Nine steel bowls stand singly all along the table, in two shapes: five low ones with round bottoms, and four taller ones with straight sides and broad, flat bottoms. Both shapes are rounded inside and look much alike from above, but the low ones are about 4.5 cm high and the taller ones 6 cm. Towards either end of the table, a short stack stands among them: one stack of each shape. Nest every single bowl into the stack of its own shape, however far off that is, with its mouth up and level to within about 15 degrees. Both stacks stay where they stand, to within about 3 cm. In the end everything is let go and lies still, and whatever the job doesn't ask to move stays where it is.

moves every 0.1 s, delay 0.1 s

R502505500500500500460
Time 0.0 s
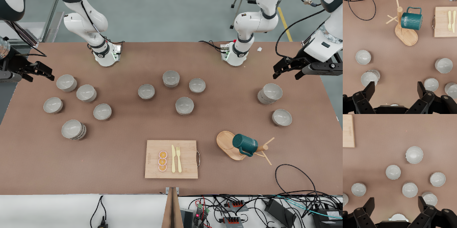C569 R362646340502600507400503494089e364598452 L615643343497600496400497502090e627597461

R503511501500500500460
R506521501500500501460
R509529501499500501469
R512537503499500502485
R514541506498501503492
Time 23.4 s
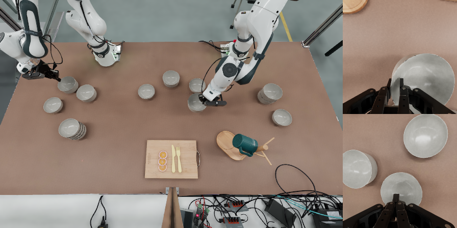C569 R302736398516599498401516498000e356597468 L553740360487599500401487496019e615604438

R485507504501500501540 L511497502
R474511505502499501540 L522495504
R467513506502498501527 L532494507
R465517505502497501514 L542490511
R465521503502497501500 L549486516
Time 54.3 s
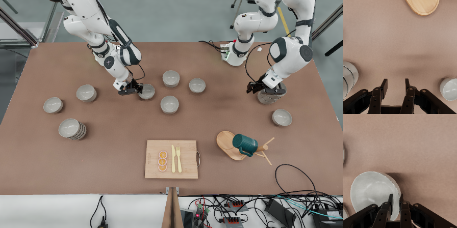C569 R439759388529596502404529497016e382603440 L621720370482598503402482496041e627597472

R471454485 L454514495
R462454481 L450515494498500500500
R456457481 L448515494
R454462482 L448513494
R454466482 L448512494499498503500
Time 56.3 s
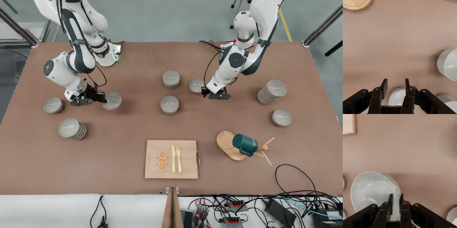C569 R390728353530595500405530497016e367598452 L554729366485599501401485497041e617600450

R452487474503498502490 L448510492499500501500
R452489473503498502490 L447510492
R452489473504498503490 L446510492
R451489473504499503490 L445510493
R451489474504499503490 L445511493
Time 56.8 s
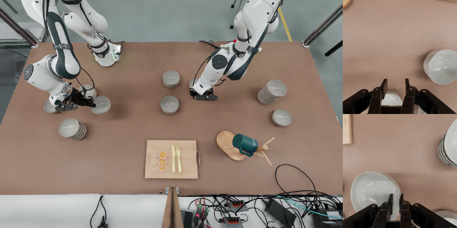C569 R376724343531595499405531497016e364599447 L537731364487599500401487497041e612604441

R450490474503499503490 L446513493
R449490474503498503490 L447514494
R449491475503498503490 L448518494500500501500
R449491475504499503490 L449520494
R448492475504499504490 L456525494
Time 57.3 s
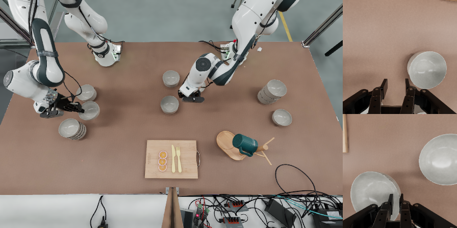C569 R362721333532595499405532496016e360602438 L520735363486599500401486498041e606610432

R448493475504499504490 L463528494
R448494475504499504490 L474527495
R447495476504499504490 L482524495
R446497476504499504490 L487515495
R446498476504498504490 L490507495
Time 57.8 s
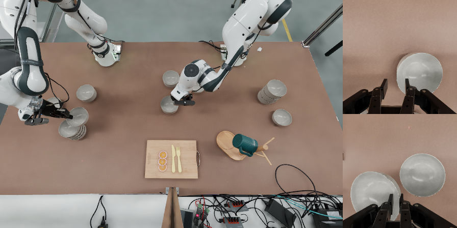C569 R347720323532595499405532496016e356606429 L511744362487599501401487498041e599617424

R448502478504498504490 L492501496
R452504481505499504490 L492498497
R458505486505499504490 L493498498
R465507490505499504490 L493499498
R471507495504499504490 L493499499
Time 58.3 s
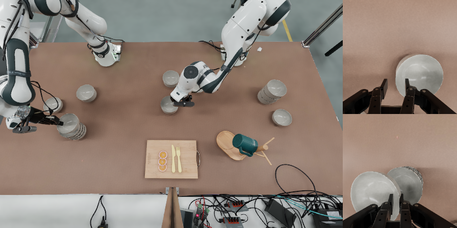C569 R335723314533594499406533496016e351613420 L510745362487599501401487497041e598618423

R475506498504499504490 L494500499
R477504501504499504490 L494500499
R479501502504499504490 L494500499
R480500503504499504490 L494500499
R481501504504499504490 L494500499
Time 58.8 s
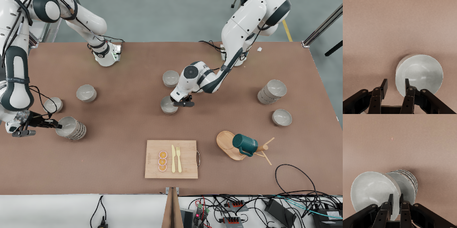C569 R331727311533594499406533496016e349616415 L510745362487599501401487497041e598618423

R482502505504500504490 L494500499
R483502505504500504490 L496501500
R483500505503500504490 L497501500
R484497504503500504490 L498501500
R484495504503500505490
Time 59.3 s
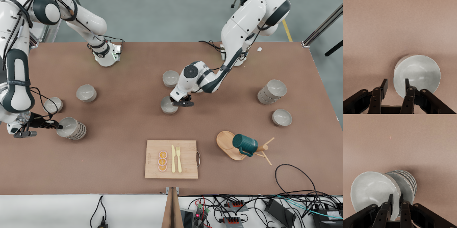C569 R331730311533594500406533496016e348618414 L509745361486599500401486497041e598618423

R484494504502500505490
R484494504502500505490
R484494504502500505490
R484494504503500505490
R484494504503500505490
R486494504503500504490
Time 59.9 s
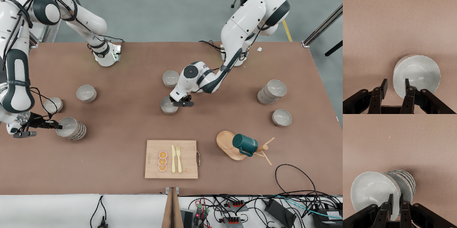C569 R330730311532595500405532496016e348618414 L509745361486599500401486497041e598618423

R489495504503500503490
R490496505503500503490
R490496505503500503490
R490497505503500503490
R490497505503500503490
R490497505503500503490
R490497505503500503490
R490497505503500503490
R492496505503500502490
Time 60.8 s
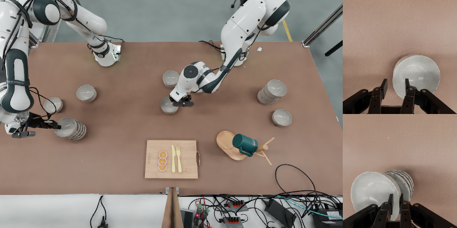C569 R328729311531595501405531495016e348618414 L508745361486599500401486497041e598618423

R496497503
R499498502
R500499501
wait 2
L499510502
R501500502 L497520504
R501504502 L496527505
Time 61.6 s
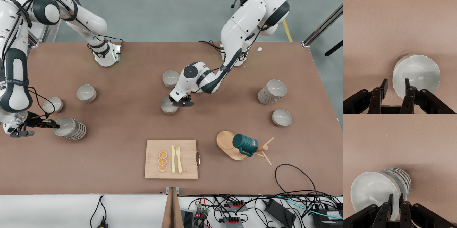C569 R327729312530595502405530495016e348618414 L508746361486599500401486497041e598619423

R502509502501501501490 L494531507
R502513501 L495528505
R502515501 L496523503
R502514500 L498516499
R501512499 L499510497
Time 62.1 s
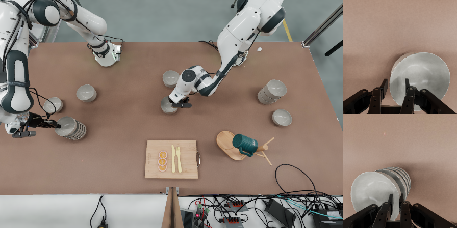C569 R327731313530595504405530496016e348619413 L506756364485599501401485497041e596623419

R502508498499501501525 L500505496498499499460
R502504498499501501525 L501502496498500499460
R502502497499501501525 L501500496498500499460
R502501497499501501516 L501500496498500500475
R502501497 L501500497498500500481
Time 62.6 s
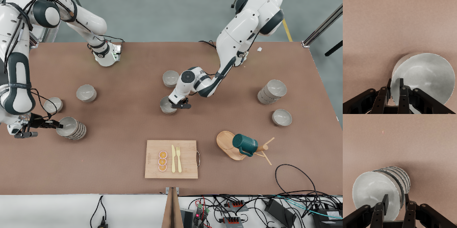C569 R327733313530595505405530497039e347620412 L506758364485599501401485497019e595624418

R502501497 L501500497498500500481
R502502498 L502500497499500499481
R502502498 L502500497
R502502498 L502500497
R501502498 L502500497
R501502498 L502500497
R501502499 L502500498
R500497499 L502495499
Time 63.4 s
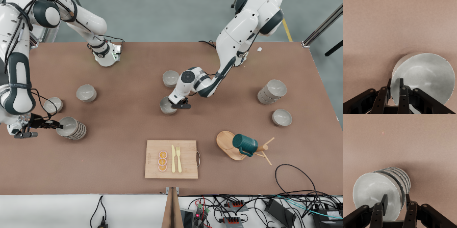C569 R327733312530595504405530497041e347620412 L506757363485599500401485497019e594624418

R498491499 L502489501
R495481500 L505478502
R492470500 L507467502
R491460508 L518458504
R492453517500499501500 L527451507
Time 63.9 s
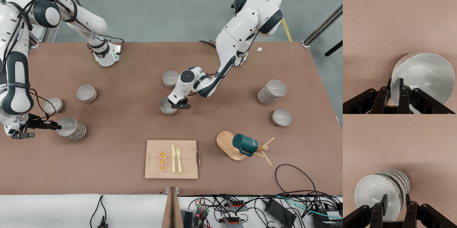C569 R325730311529596503404529497041e348619413 L506755362486599499401486497019e595623419

R495455531 L539453511
R499461542500500501500 L548458516
R503473554501500501500 L556465520
R506483562501500501500 L559470522
R507492565501500502500 L559473523
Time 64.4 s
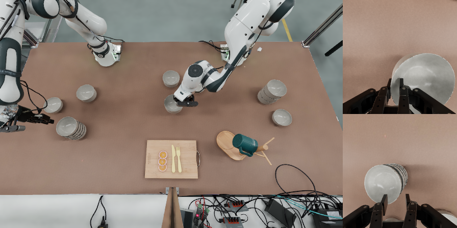C569 R323718317527596503404527497041e349613420 L516743360486599498401486496019e602615426

R507498564 L558474524
R507503563499499503500 L557475524
R507506562498499503500 L557476523
R506508562498498503500 L558477523
R506509561497498503500 L558478522
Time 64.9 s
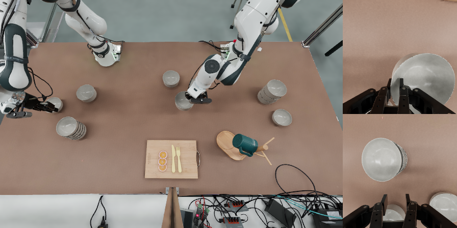C569 R323719336524597504403524499041e353604433 L534736362486599499401486496019e610606436

R505510561497497503500 L558479522
R505512560497497503500 L557479522
R505513559497497503500 L557480522
R505514558497497503500 L558480521
R505515557497498503500 L558481521
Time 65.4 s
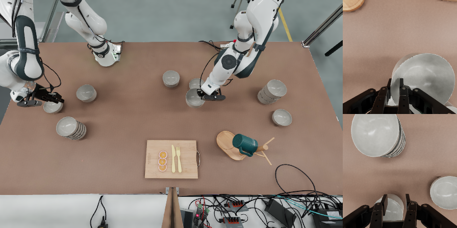C569 R324725353520598504402520499041e356600445 L551731365486599500401486497019e616601447

R505516556497498503500 L558481520
R505518555497497503500 L558481520
R504519554497497503500 L557482520
R504522552497497503500 L556482520
R504525549498498502500 L555483521
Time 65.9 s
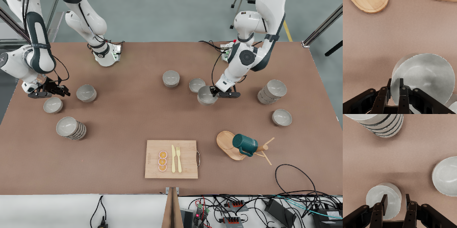C569 R324733369516599503401516498041e358598454 L570726367487599500401487497019e621598458

R505526541498498502500 L554483521
R505527534498497501500 L553484521
R505522524498497501500 L552484521501500502490
R504519517498498500500 L551484521
R503513511 L550485521
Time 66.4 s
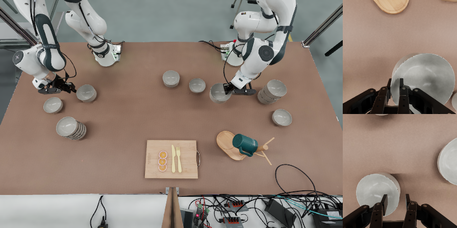C569 R325743380514599503401514498041e358597456 L588721369488599501401488496019e624597468

R502509507 L550485520
R502506505 L551486520
R502505505 L551486520
R502504505 L552487521
R502504505 L552488521
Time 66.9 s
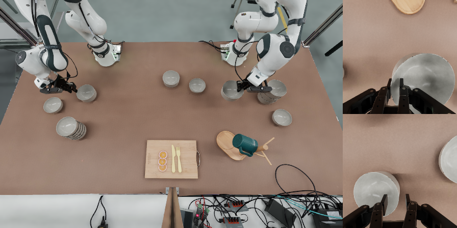C569 R325745381513599503401513498041e358598455 L606717371486599502401486495019e627597476

R502504505 L552488521
R502504505 L552489520
R502504505 L551489520
R502504504 L550490520
R503503502 L549490520
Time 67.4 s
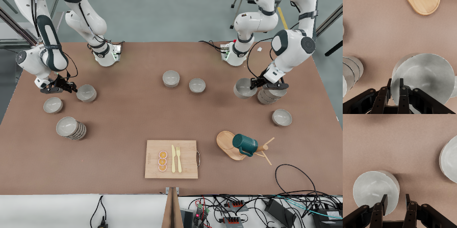C569 R325745382513599503401513496041e358598455 L625713373486599502401486495019e628598481

R502501501 L548490520
R502500500 L547490519
R502500499 L547490518
R502500499 L547489517
R502500499 L547489515
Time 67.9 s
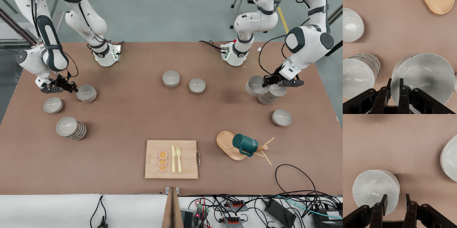C569 R325746383514599503401514496041e358598455 L643712377486599501401487494019e629598483

R502500499 L547490514
R502500499 L546491513
L546494513501503501490
L546497512501503501490
L547501510502503501490
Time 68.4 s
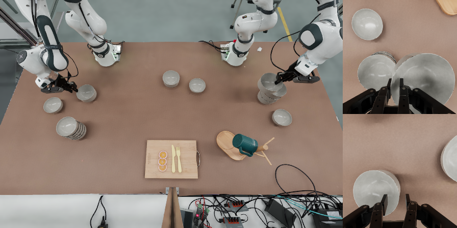C569 R326746382514599502401514496041e358598455 L661709380487599500401487494019e630598484

L547505509502503501490
L544510508502503501490
L539513507502503501490
L533513505502503500490
L525514503502503500490
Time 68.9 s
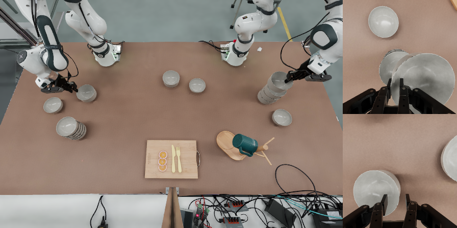C569 R326746382514599502401515496041e358598455 L677711383486599501401486494019e633598479

L519514501501503500490
L515514500
L512513501
L510510501
L507510501
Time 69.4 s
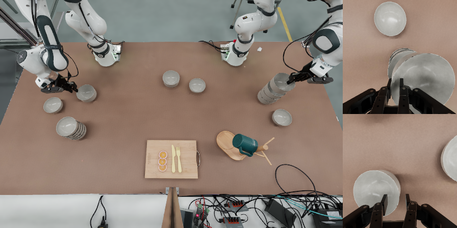C569 R326746382514599502401515496041e358598455 L683716384486599503401486494019e635597474

L506509501
L505510501
L504510501
L502508501
L501506501
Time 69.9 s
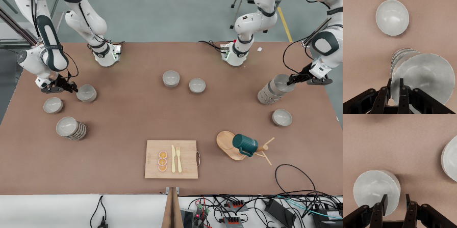C569 R326746382514599502401515496041e358598455 L685718384487599503401487495019e636597471

L500504501
L500503501
L500502501498502501490
L499502501
L498502501
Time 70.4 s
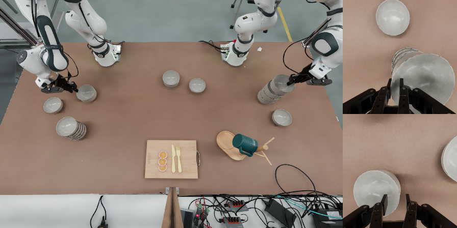C569 R326746382514599502401515496041e358598455 L686719384487599503401487496019e636597471

L496502501
L496502500
L495502500
L495502500
L495502500
L495502500
L495502500
L495502500
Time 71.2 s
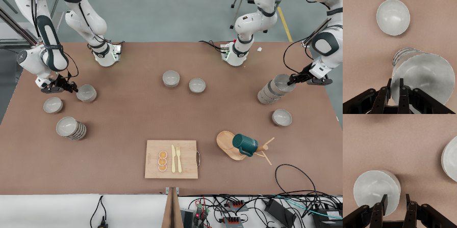C569 R326746382514599502401515496041e358598455 L687719384487599503401487497019e636597471

L496501500
L497500500
L498499500
hold
hold
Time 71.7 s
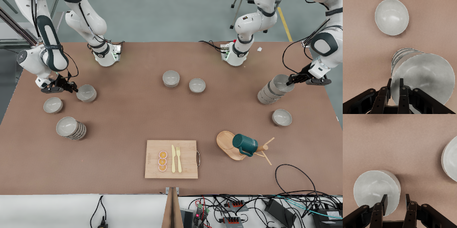C569 R326746382514599502401515496041e358598455 L686720384486599502401486497019e636597471

hold
R501509501
R503516502 L499499501501500501490
R503518502 L499499501
R503521502 L499502501502500501490
R503520501 L500505500503500501490
